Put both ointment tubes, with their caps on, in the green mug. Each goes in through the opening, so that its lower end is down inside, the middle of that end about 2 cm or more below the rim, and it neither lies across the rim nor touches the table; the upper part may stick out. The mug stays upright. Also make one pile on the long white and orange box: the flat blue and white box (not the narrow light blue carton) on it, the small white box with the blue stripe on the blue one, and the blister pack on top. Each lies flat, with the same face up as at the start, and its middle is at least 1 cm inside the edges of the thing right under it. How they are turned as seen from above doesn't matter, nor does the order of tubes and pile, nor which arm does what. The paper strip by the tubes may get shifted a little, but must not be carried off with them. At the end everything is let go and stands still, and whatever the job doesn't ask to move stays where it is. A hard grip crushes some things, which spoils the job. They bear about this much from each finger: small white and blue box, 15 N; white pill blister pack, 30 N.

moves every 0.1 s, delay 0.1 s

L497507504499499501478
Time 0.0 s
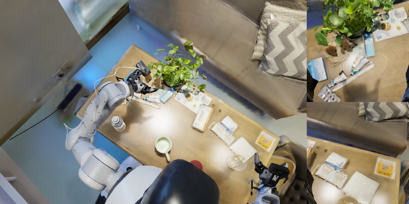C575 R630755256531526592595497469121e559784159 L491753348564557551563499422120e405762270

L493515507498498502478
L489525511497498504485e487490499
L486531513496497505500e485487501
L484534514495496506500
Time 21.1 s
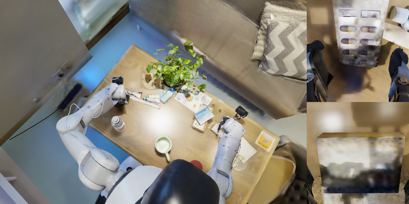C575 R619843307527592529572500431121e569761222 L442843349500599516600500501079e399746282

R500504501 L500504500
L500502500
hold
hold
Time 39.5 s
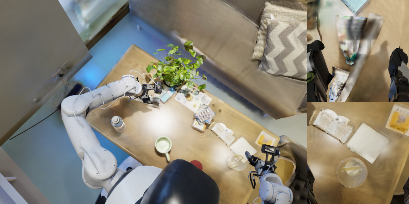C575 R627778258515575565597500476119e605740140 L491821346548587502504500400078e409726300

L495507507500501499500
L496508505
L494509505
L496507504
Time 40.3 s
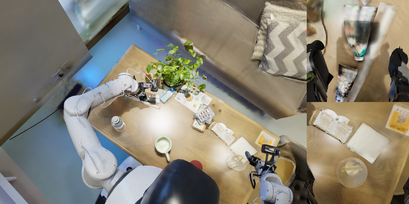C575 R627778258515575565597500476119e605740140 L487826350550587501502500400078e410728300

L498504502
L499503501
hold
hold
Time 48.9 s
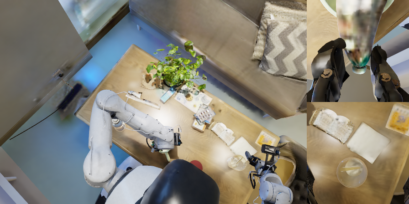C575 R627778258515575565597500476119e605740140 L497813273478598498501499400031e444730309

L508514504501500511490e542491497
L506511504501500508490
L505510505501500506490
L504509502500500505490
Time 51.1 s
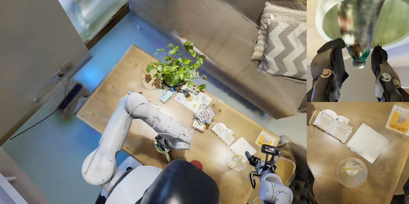C575 R627778258515575565597500476119e605740140 L502823274457590500501501400037e472723305

hold
hold
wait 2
L500491500
L500483500
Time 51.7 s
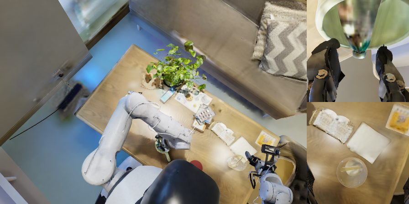C575 R627778258515575565597500476119e605740140 L502822274457590500501501400044e471721306

L497474506500500499500
L494471511500501497500e489464508
L490475520500501494500e480460510
L487481529501503492500
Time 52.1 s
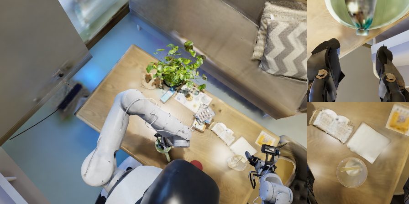C575 R627778258515575565597500476119e605740140 L501813277460592500500500400044e467714308

L483488531500502492500
L483493530499503491500
L482496530499502491500e460480504
L481498530500502492500e461482501
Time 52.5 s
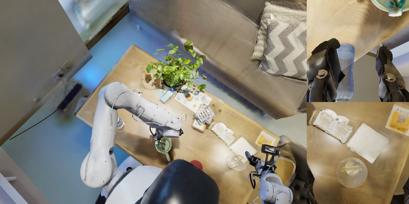C575 R627778258515575565597500476119e605740140 L495809289472596501496499400044e453705311

L481498531500502492500
L481500530499502491500
L482501530499502491500
L482502530499502491500
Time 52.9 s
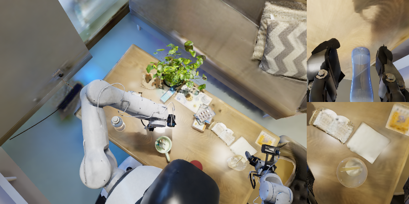C575 R627778258515575565597500476119e605740140 L489809302485599501491500400044e436700311

L482503530499502491500
L481504531499501492500
L482505531499501492500
L482505531499501491500e466510488
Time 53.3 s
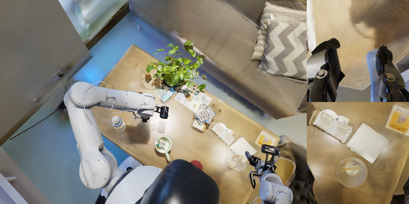C575 R627778258515575565597500476119e605740140 L483810314497600500487499401044e421701307

L482506531499501491500e469512488
L482508530499501491500
L483508530499501492500
L482509530498501492500
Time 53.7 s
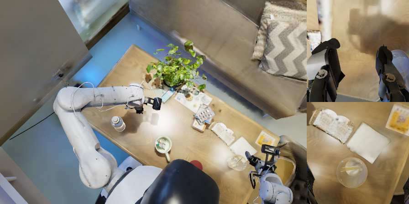C575 R627778258515575565597500476119e605740140 L477812326511599498483500401044e411704303

L481511531498501492500
L479512531499501493500
L480512530499501493500
L481513529498502492500
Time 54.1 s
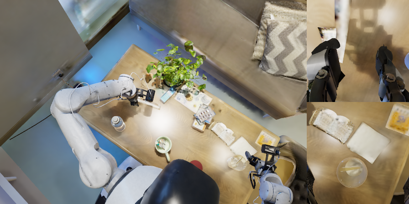C575 R627778258515575565597500476119e605740140 L470816339525597495479500402044e408707302

L481514529498502492500
L481515529498501493500
L487511518499500497500
L489510515499500498500
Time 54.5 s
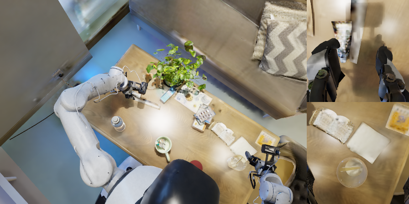C575 R627778258515575565597500476119e605740140 L465820349534594492477500403044e411710303

L492510515499502496500
L488511517499501496500
L491509510
L493509507500500499500
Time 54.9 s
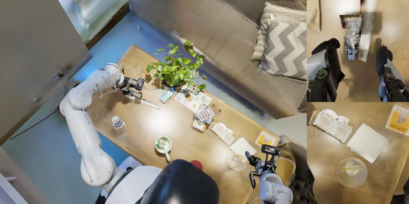C575 R627778258515575565597500476119e605740140 L462824355539592490475500403044e415714305

L496509505
L495509505499500499500
L496508504
L496508504500501500500
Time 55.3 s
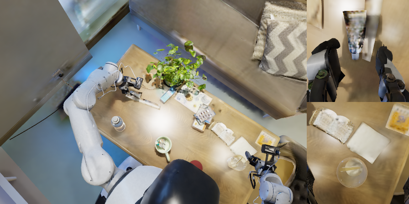C575 R627778258515575565597500476119e605740140 L460826357541591489475500403044e418717306

L497507503
L497506503500500499500
L496506502e511503503
L496506502e511502504
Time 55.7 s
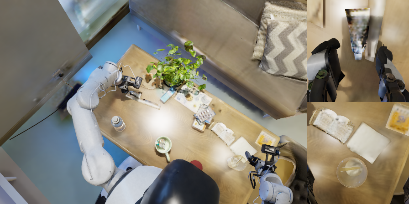C575 R627778258515575565597500476119e605740140 L460829358543590489475500403044e421719307

L496504501
L498501501
hold
hold
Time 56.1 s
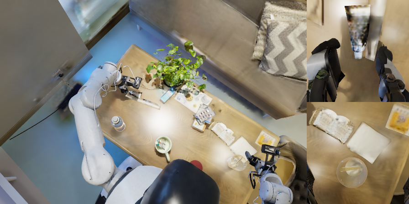C575 R627778258515575565597500476119e605740140 L459829359542590489474500403044e423720308

L499511500500500500512
L499520500500500499512
L498518498499500500508
L497515499
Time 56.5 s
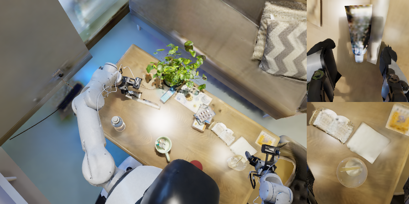C575 R627778258515575565597500476119e605740140 L459833359543590489474500403055e425723308

L499514500
L499516499500499500500
L499513499
L498510499
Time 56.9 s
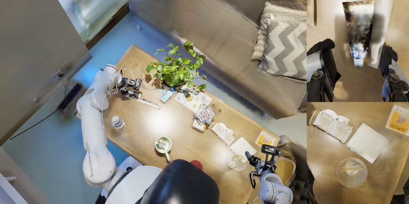C575 R627778258515575565597500476119e605740140 L458839359543590489475500403056e428729307

L499508499
L499507500
L500507500
L500507499
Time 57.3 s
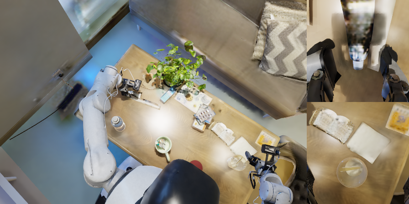C575 R627778258515575565597500476119e605740140 L458841359543590489475500403056e430731307

L499507498
L500504499
L500502499
hold
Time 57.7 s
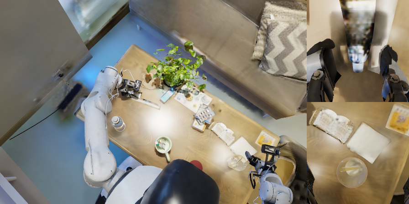C575 R627778258515575565597500476119e605740140 L458843359543590489475500403056e431734306

hold
hold
hold
L499501500500499500460
L499501500500499500460
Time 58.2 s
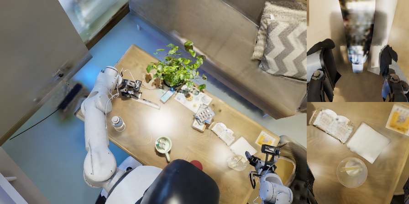C575 R627778258515575565597500476119e605740140 L458843359543590489475500403050e431734306

L499501499500500500471
L500500500500500500490
L500500500500500500491
L500500500500500500491
L500491500
L500481500
